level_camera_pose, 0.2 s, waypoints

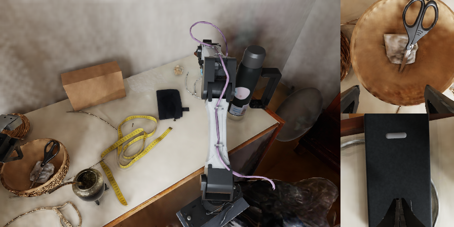R 233 666 792, 46 86 19, 37 1 -93, 0. L -472 549 339, 7 97 22, 97 -1 -23, 66. Camera 712, 0 74 67, 100 -1 0
R558666448546586519537501407000 L382637335507597522597499477066

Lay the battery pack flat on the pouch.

R559667448541589520539502408000 L382637335507597522597499477065
